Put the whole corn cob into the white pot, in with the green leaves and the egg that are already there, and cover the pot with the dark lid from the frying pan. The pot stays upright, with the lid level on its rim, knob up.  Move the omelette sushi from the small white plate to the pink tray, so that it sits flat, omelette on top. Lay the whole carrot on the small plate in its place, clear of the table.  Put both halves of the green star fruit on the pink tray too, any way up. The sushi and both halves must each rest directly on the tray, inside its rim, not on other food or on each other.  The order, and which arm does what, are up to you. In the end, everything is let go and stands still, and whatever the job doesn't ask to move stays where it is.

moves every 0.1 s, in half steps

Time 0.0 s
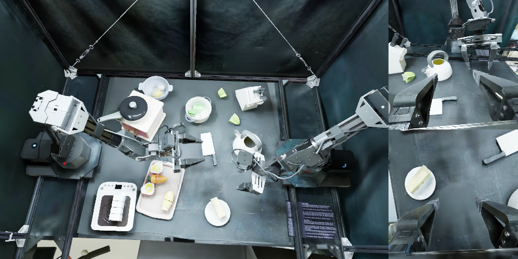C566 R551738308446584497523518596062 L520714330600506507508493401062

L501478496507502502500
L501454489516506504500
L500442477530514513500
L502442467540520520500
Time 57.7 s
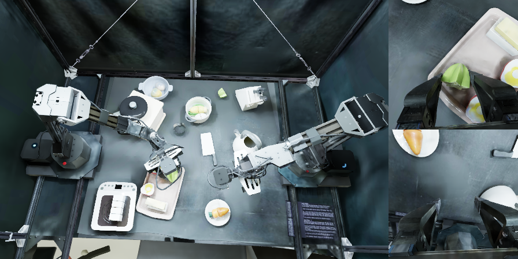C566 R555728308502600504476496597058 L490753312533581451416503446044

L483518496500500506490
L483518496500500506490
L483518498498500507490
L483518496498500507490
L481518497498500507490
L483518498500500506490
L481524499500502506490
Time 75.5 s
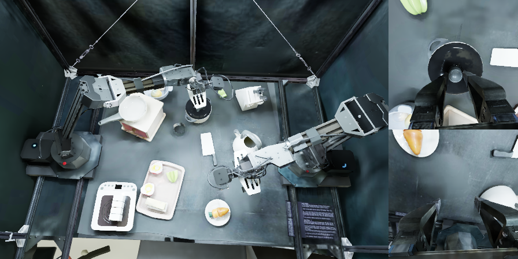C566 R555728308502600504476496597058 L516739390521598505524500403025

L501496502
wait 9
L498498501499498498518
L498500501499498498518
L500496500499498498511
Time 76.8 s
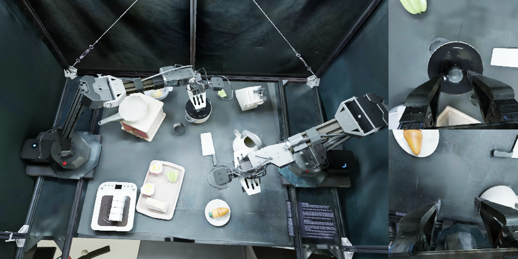C566 R555728308502600504476496597058 L516740390521598505524500403041

L501490502
L501492502
L501492502
L501492502
L501492502
L500492500
L500494500
L500492500
L500492500
L500494500
L501494504
L502492501
L498468501
L496446499
R501478510500502500500 L494426502
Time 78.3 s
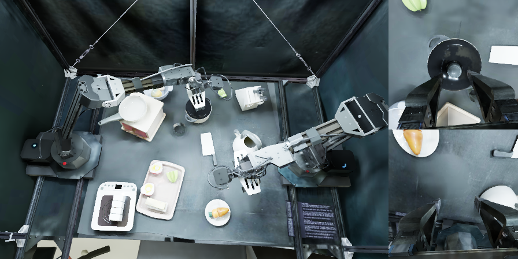C566 R555728308502600505476496597058 L514737390519598504524500403042

R501458518500504500500 L499414502
R492448558499510504500 L476414504501498498500
R485450593498516507500 L456414505500496500500
R481470627498526507500 L417424515500488506500
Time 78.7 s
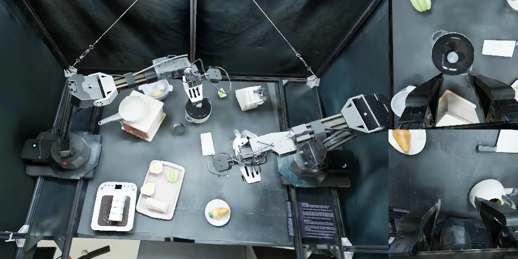C566 R555722316502600504480496598058 L511725389520598504524500403042

R481486641498534509500 L383440526497480513500
R480498646501542510500 L366448535494472518500
R482504645501548510500 L362452534493470520500
R482508645501552512500 L369458530493472520500
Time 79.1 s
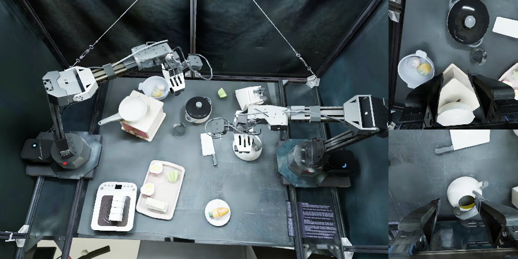C566 R552722343498600504508496600058 L488714394509600503540499408042

R483510647501558512500 L378460525494478516500
R481510648504562514500 L396468523495484512500
R479508648504564514500 L410474519496490509500
R479510648505560511500 L434484515498494507500
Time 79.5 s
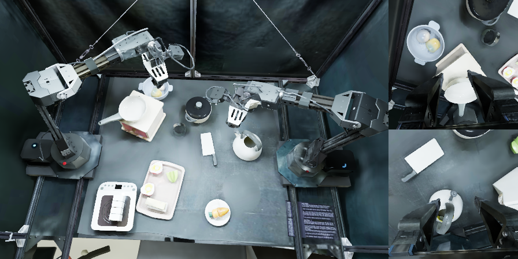C566 R550724365494600507539496592058 L472709397503600501548500412042

R482510652505558511500 L449488511497496505500
R482510652506550509500 L469496508
R482510653506546509500 L483500505
R485526640506536507500 L493504504
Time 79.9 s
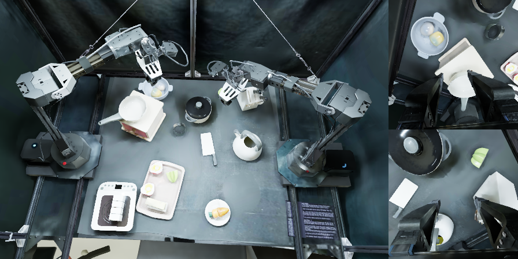C566 R546727390492599511566497575058 L467707398502600501549500413042

R486538628506528507500 L494506502
R490550596505520505500 L495506503
R493556568505516505500 L496504501
R494548539505512503500 L495504503
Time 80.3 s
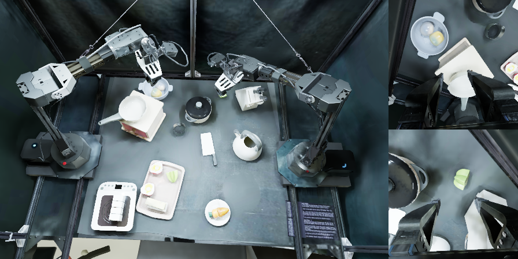C566 R545736406492599514575497566058 L466707398502600501549500413042

R494536524503508503500 L495504503
R498518515503506503500 L495504503
R500506508 L495504503
R503500505 L496506501
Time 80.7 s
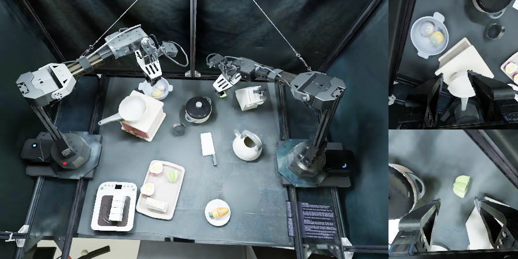C566 R543741409491598516577497564058 L466707398502600501549500413042

R505498503 L496504501
R507500502 L497504503
R509500502 L499502502
R507500502 L499502502
R507500502
R507500502 L499504502
R506500500
R507500502
R507500502
R505498503
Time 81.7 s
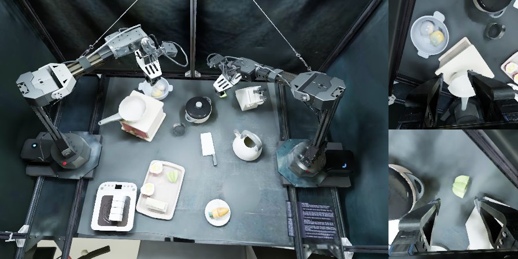C566 R544741409491598516577497563058 L466707398501600500549500413042

R502496501 L499504502
hold
R502496501
R502496501
R502496501
hold
R501496502
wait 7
R499510504506520490500
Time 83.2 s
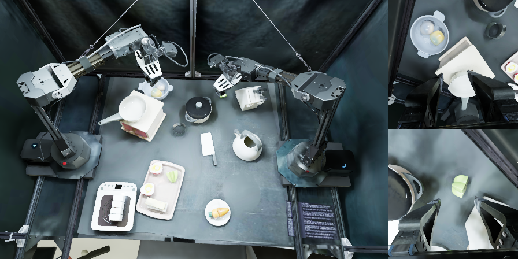C566 R545741410492598517580496560058 L466707398501600500549500413042

R495520512512538482500
R490538511512532482500
R484546508509520485500
R488550511504510491500
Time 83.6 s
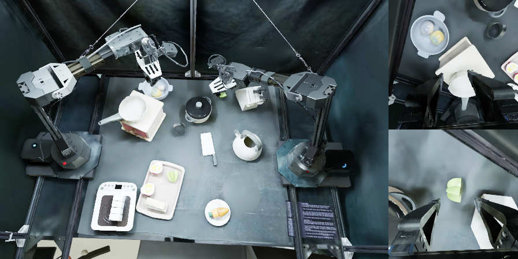C566 R545746411504597522589486543058 L466707398501600500549500413042

R489548515
R491540513
R491534513
R492522508
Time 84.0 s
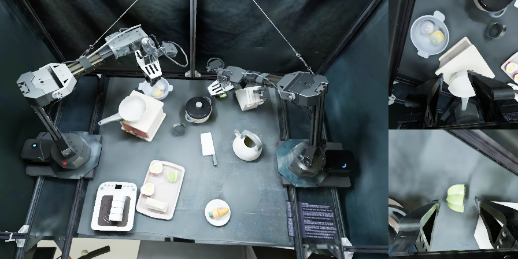C566 R544753412506597523589485542058 L466707398501600500549500413042

R493512506
R493504506
R493504506
R495504505
R495504505
R495504503
R495504503
R495504505
R495504505
R495504505
R495504505
R495504505
R492506508
R488508511
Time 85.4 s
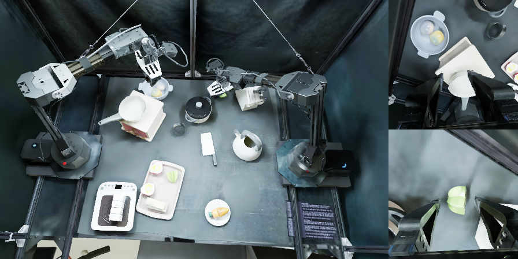C566 R544754413506597523589485542058 L466707398501600500549500413042

R490508511500498500460
R494504508500498500460
R496502507500500500470
R495504505502498499485
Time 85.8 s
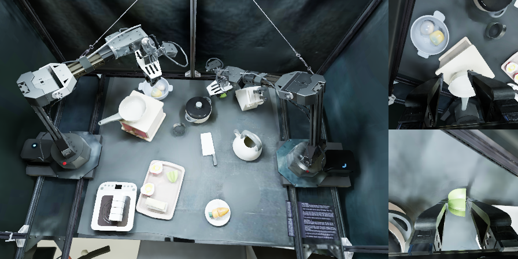C566 R543754413506597523590485542029 L466707398501600500549500413042

R495504505502498499486
R495502505500498500486
R497506503
R497504503
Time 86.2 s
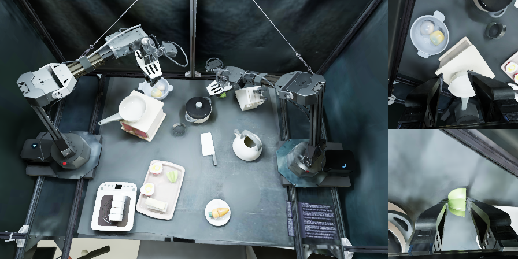C566 R543754414505597523590485542029 L466707398501600500549500413042

R497478505
R497454503
R490414492502490499490
R482382486504482501490
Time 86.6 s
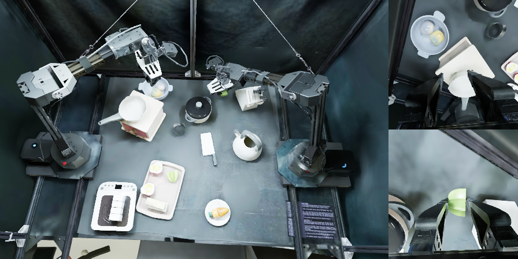C566 R544750413507597522589484543029 L466707398501600500549500413042

R463380452505476503490
R446394419503470503490
R429424386501462502490
R426448373501456502490
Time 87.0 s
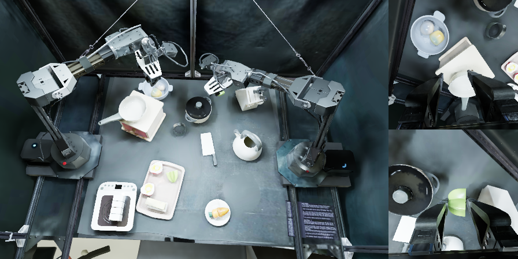C566 R536731400502597524580485558029 L466707398501600500549500413042

R428470366500448500490
R431482361500440500490
R433488362500432500490
R433490362500428500490
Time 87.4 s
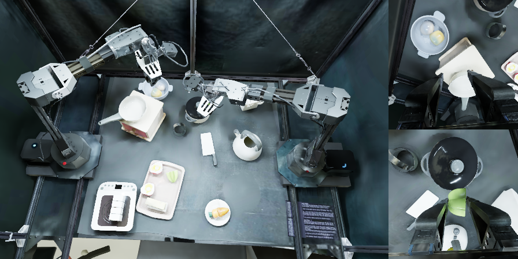C566 R524728377493597522554485582029 L466707398501600500549500413042

R436492364502426499490
R436492366500424500490
R436490366501422502490
R435488368501424502490
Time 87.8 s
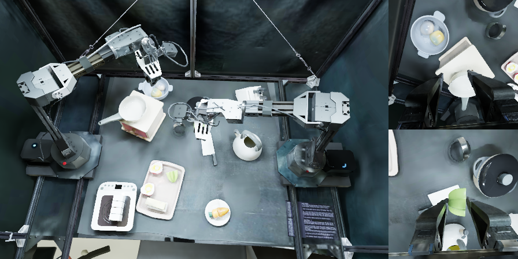C566 R514727356485597517512484598029 L466707398501600500549500413042

R428488366501426502490
R427492362498426501490
R426496358498432501490
R428496358500440500490
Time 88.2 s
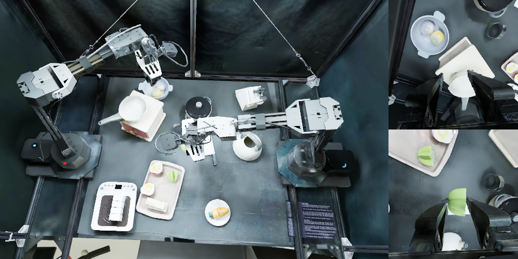C566 R504725337479597510474485595029 L466707398501600500549500413042

R428500358500448500490
R431502355500452500490
R434516366500462500490
R437528376500468500490
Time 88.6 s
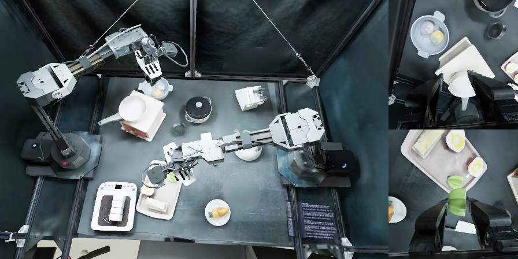C566 R490727312477597503448485584029 L466707398501600500549500413042

R450546403500476500490
R460556426498480501490
R472552456498486501490
R478542473498490501490
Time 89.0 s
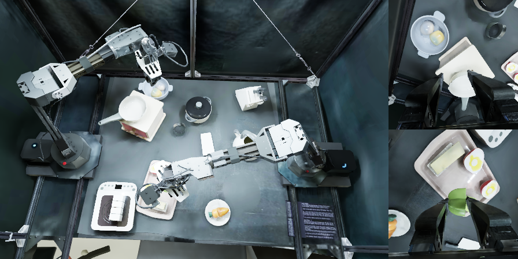C566 R485735302478597501440485579029 L466707398501600500549500413042

R485522483499492502490
R492510486
R493500489
R497500490
